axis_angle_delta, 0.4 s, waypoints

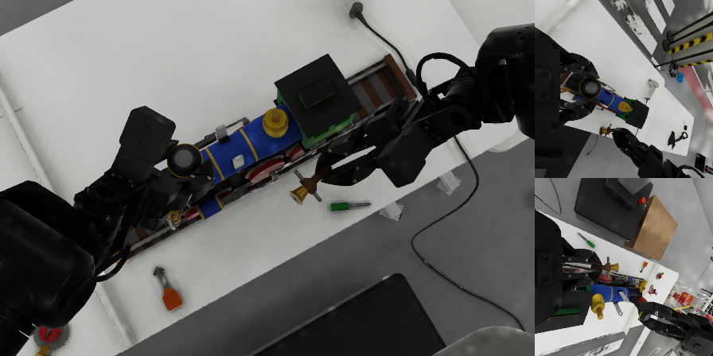R 356 -154 140, 16 61 -77, 92 19 35, 12. L 462 16 202, 28 -51 -81, -88 -48 0, 49. Camera 216 34 1101, 18 -11 -98, -52 -86 0

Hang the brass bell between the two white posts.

right position: 2.7 2.0 8.7; rotation: -0.04 -0.72 0.69 25.2; gripper: 0.0
left position: 0.0 0.0 0.0; gripper: 0.6
